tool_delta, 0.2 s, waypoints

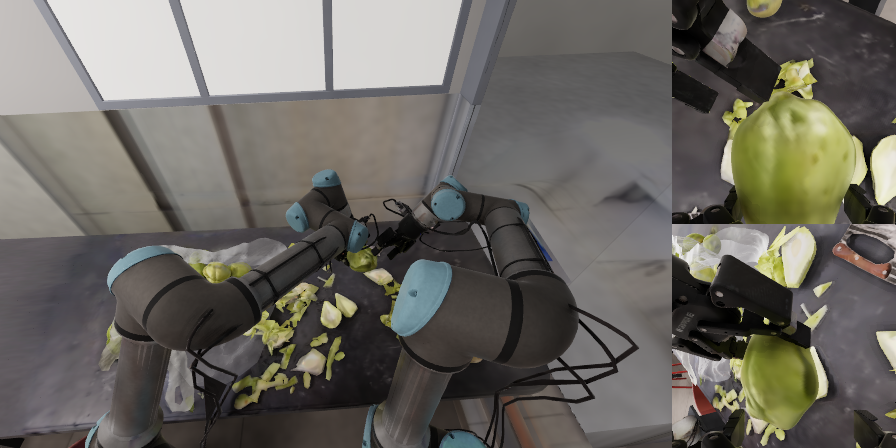R 137 749 591, -63 74 -23, 66 67 34, 87. L 60 788 617, 31 93 -18, -74 12 -66, 81. Camera 974, -1 71 70, 100 1 0

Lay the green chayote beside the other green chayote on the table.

R510478515500495506501 L500500499500500500460
